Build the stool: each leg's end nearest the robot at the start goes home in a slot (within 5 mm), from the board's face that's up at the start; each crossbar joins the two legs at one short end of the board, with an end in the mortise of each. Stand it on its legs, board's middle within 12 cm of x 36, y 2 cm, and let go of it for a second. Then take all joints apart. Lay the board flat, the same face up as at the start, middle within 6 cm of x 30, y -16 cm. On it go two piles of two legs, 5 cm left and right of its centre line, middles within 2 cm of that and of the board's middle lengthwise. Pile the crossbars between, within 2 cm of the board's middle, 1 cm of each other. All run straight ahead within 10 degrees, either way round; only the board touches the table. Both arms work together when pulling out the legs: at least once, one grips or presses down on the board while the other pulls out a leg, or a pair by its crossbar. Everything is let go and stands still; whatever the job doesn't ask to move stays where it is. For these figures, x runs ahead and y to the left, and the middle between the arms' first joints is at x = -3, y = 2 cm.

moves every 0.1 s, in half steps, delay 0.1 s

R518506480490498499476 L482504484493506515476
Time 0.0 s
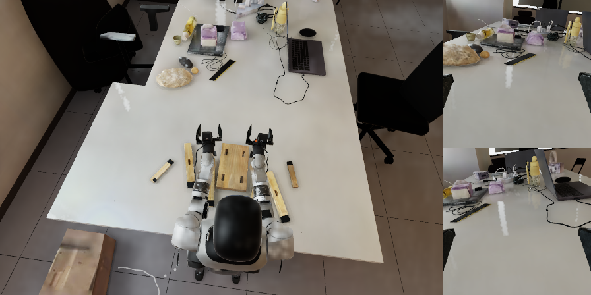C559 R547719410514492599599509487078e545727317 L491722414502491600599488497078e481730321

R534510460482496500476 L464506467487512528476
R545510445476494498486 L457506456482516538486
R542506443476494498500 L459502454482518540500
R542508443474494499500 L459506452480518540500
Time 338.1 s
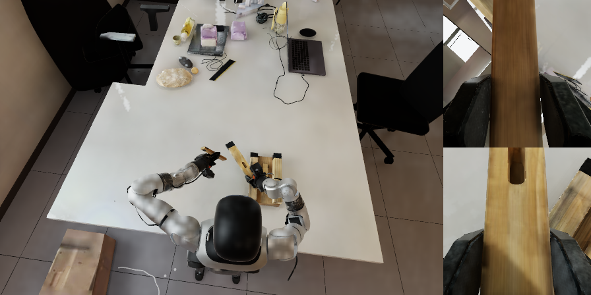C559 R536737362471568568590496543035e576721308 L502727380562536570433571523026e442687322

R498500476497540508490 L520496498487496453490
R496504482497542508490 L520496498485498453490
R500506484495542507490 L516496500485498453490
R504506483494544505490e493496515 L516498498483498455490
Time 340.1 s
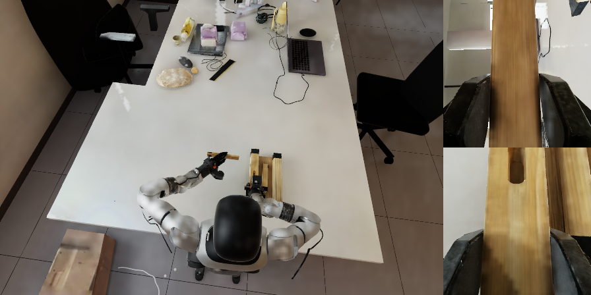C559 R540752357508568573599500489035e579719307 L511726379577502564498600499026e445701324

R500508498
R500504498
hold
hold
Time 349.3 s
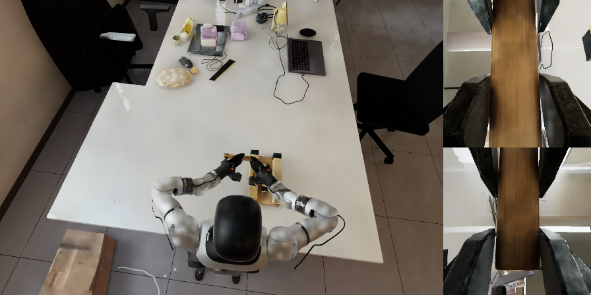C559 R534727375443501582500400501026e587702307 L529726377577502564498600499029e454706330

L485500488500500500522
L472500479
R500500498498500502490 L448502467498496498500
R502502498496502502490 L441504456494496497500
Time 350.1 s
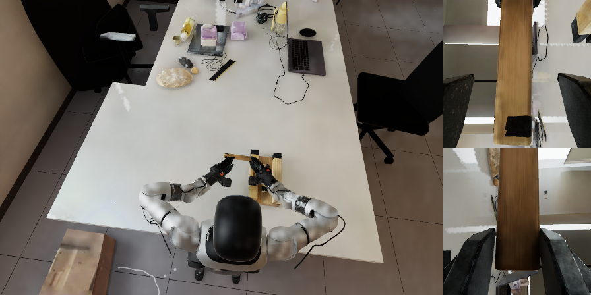C559 R534727374445503583503400505026e588702306 L516726371574504567501600493051e445703323

R515514488468518519490 L431500491470480485500
R515514486466520522490 L435502491470480483500
R515516486466520524490 L433504491468478481500
R515516486466520526490 L435506491468478481500
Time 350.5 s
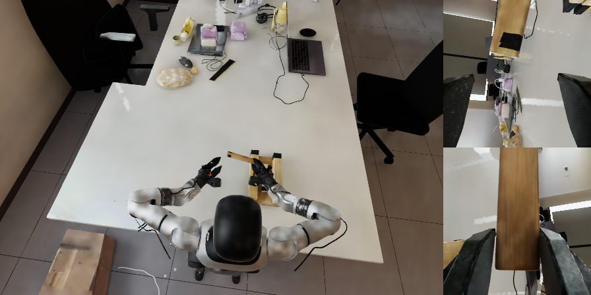C559 R537729372455513588518405524026e589701304 L502726370564511576512596476051e438697315

R517516486466522526490 L431506493470476481500
R516516484466524526490 L431506493470476479500
R514516484468524525490 L431506493469476477500
R514516484470526525490 L431506493471476477500
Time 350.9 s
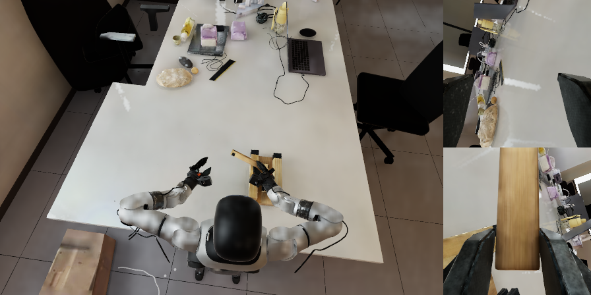C559 R540731371463523590535413536026e590700303 L491726369556518581524590464051e435692309

R517516486470526525490 L429508493471474477500
R516516484471526527490 L427510493471474477500
R514516484473526527490 L423510494471472477500
R514516484475528527490 L447512495480480484500
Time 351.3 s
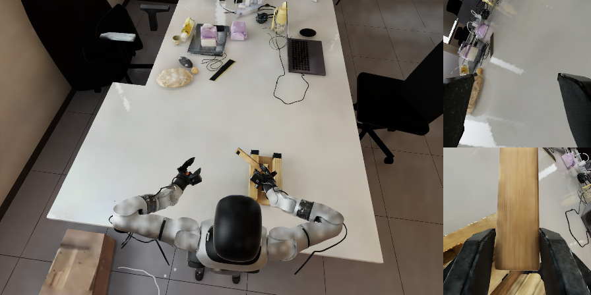C559 R542733368473533590554427543026e590701302 L479726368546523586541580456051e433686303

R514516484475528527490 L471512495487488493500
R512516485475528529490 L489514495494496499500
R512516485477528529490 L489514495494496501500
R511516485477528527490 L490512497
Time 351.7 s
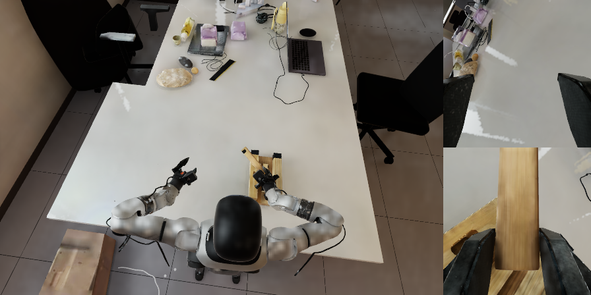C559 R545735366484543589574445540026e590702302 L476726368543525587548575454051e433684300

R512516485477530527490 L490512497
R512516485479530526490 L492510497
R514516484479532528490 L494508497
R513514487481532528490 L496504498
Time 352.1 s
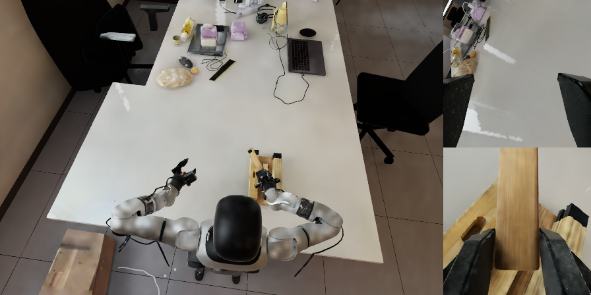C559 R548738364492552585587462531026e589703302 L475727368542527587548574453051e433684300

R513514487481532528490e498518496
R513514487481532528490e496522496
R513512487483534528490
R513510489485534526490
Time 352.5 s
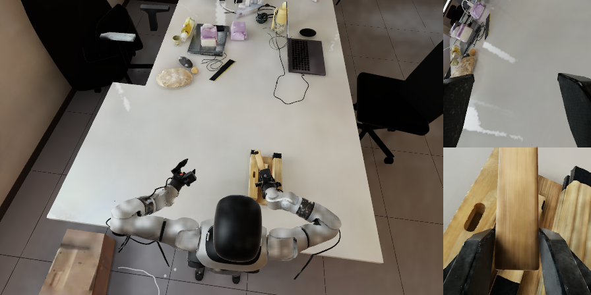C559 R550740362499560580596478518026e589705302 L474727368541527587548574454051e433684300

R513512487485536526490
R513516487487534526490
R511522485487532526490
R508536483490524519490
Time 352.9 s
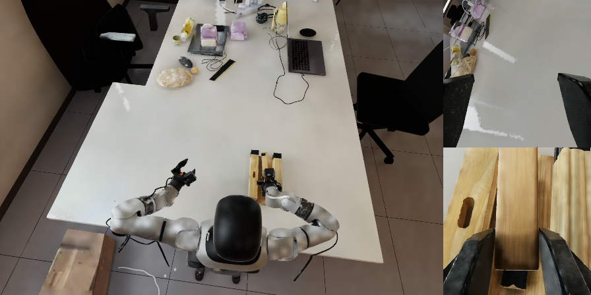C559 R552741360505566575600493499026e588708301 L474727368541527587548574454051e433684300

R504544483493516513490
R503534490497510506490
R501530494
R499530494
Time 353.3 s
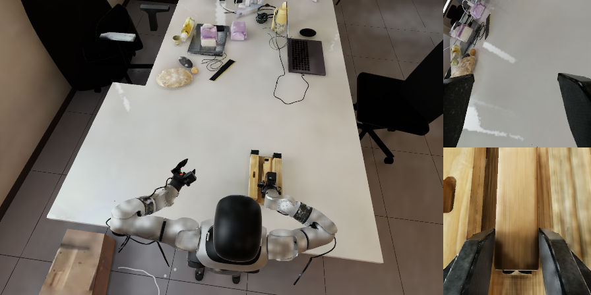C559 R553747358508570571599500489026e588712299 L474727368541527587548574454051e433684300

R499532492
R499526494
R497520494
R497518494
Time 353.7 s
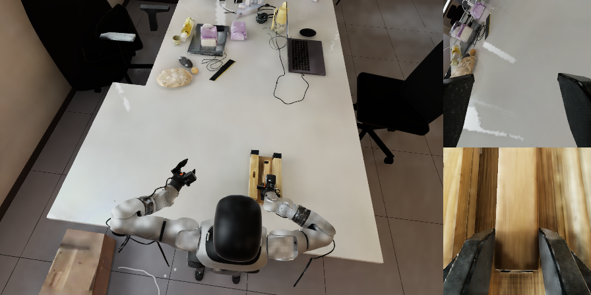C559 R553752357508570571599500488026e587714298 L474727368541527587548574454051e433684300

R498518496
R498520496e493518489
R498522496e493520489
R498514496
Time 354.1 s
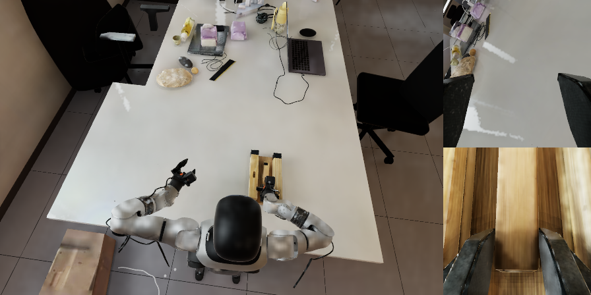C559 R553755356508571570599501488026e586716297 L474727368541527587548574454051e433684300

R502506500
hold
R498504496
R498502496
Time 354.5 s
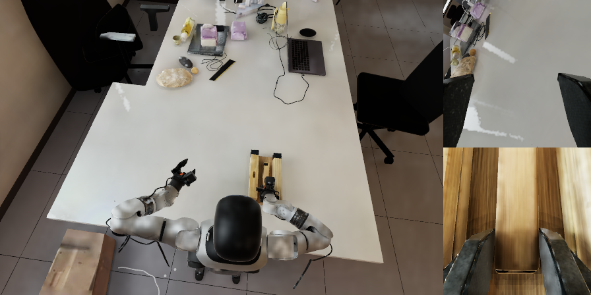C559 R553756356508570571599500488026e586717296 L474727368541527587548574454051e433684300

R498502496
R498502496
R498502498
hold
hold
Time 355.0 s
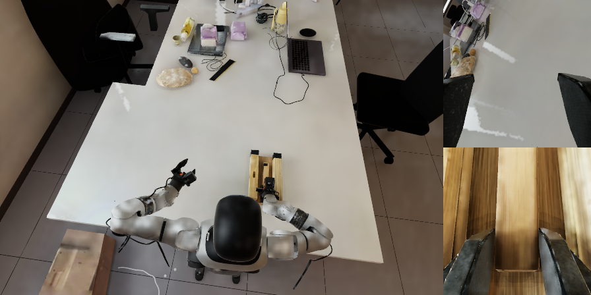C559 R553756356508570571599500489026e586717296 L474727368541527587548574454051e433684300

hold
R500500500500498500514
R500500500500500500507
R500492500
R500484500502500498500
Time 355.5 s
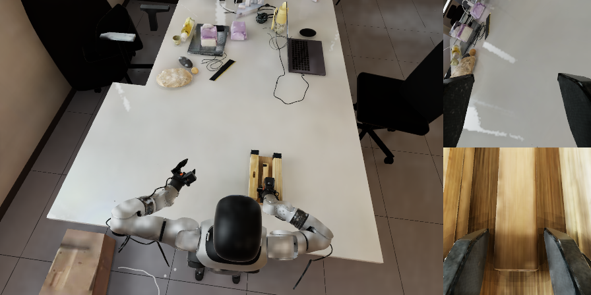C559 R553756356508570571599500489033e586717296 L474727368541527587548574454051e433684300

R499468506510500499500
R501456512516500498500
R506448521526500499500
R513442527536500498500
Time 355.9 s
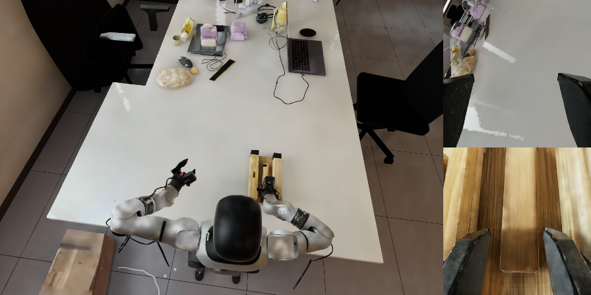C559 R553751357508566575599500490033e587716295 L474727368541527587548574454051e433684300

R536446516536500498500
R557450504532500497500
R572456495522500498500
R567462491518498502500
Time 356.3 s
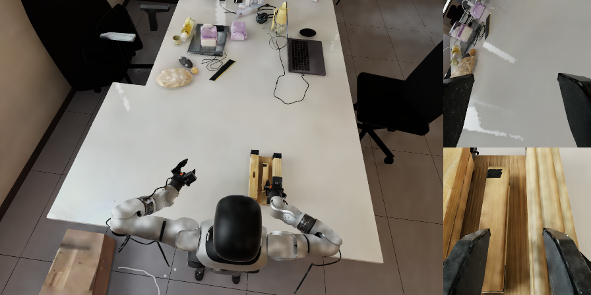C559 R560744358510553584599499489033e590710289 L474727368541527587548574454051e433684300

R565466489514498503500
R540472496512498503500
R536472502512500503500
R534480499510500503500
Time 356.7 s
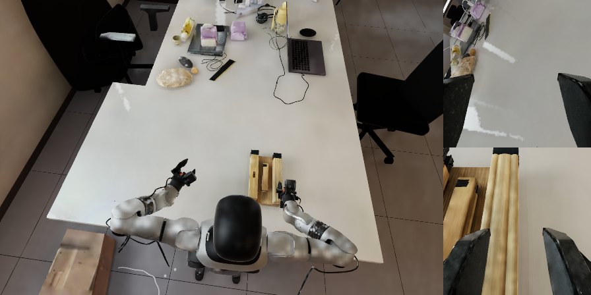C559 R570741355508548587600499491033e593699281 L474727368541527587548574454051e433684300

R542486494506502499500
R534484499508502501500
R528484501506502501500
R526488499
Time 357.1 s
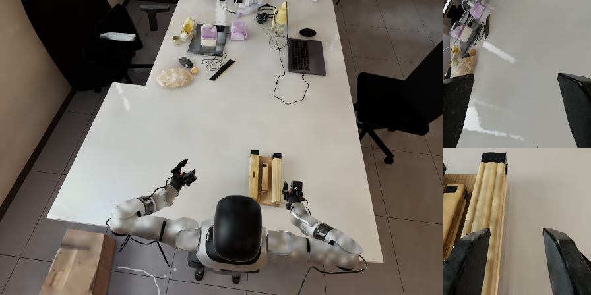C559 R576739354508545589600499491033e593693279 L474727368541527587548574454051e433684300

R524490500
R524494498e497486494
R524494498504502500500e498488496
R522490502506502499500
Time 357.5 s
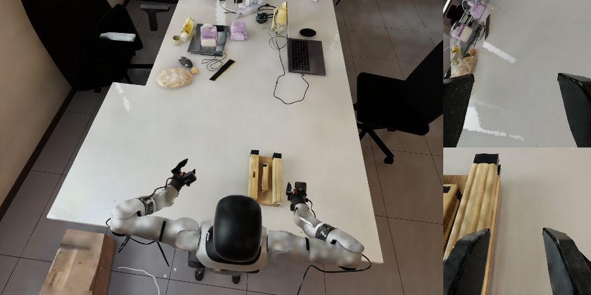C559 R579739352508545589600500491033e593689279 L474727368541527587548574454051e433684300

R515486507506502499500
R510494503
R510498501
R508500499
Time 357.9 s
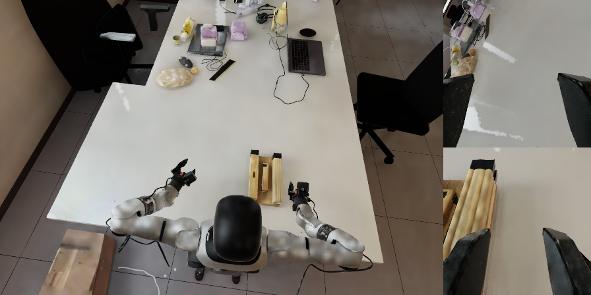C559 R580737353508543590600500491033e593688278 L474727368541527587548574454051e433684300

R508500501
R508500501
R508500501
R504500500
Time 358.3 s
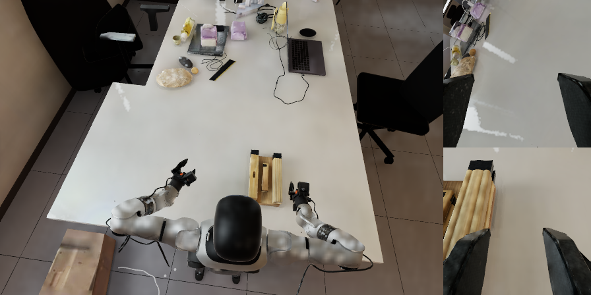C559 R581737353509543590600500490033e593688278 L474727368541527587548574454051e433684300

hold
hold
hold
hold
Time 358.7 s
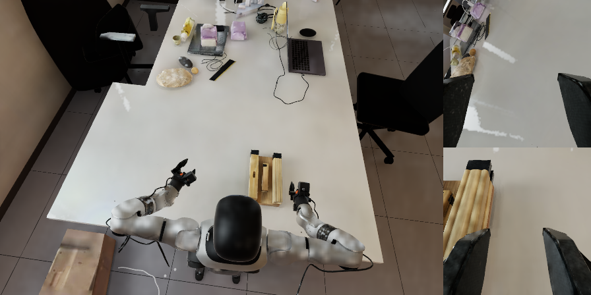C559 R581737353509543590600500490033e593687278 L474727368541527587548574454051e433684300

hold
hold
hold
hold
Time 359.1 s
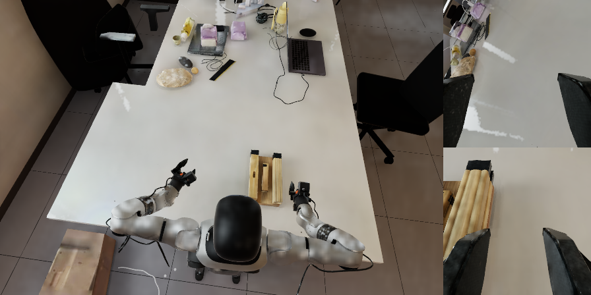C559 R581737353509543590600500490033e593687278 L474727368541527587548574454051e433684300

hold
hold
hold
hold
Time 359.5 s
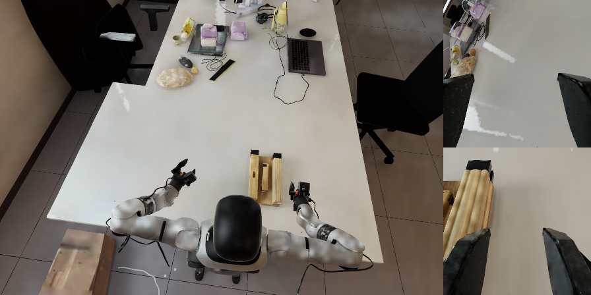C559 R581737353509543590600500490033e593687278 L474727368541527587548574454051e433684300

hold
hold
hold
hold
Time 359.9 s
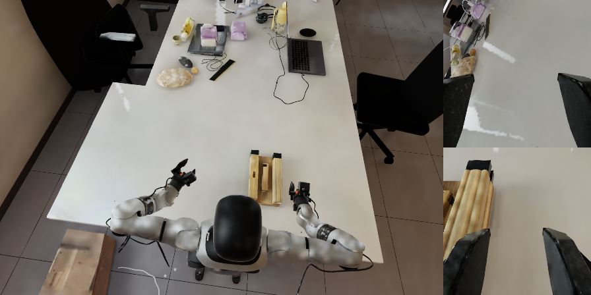C559 R581737353509543590600500490033e593687278 L474727368541527587548574454051e433684300

done
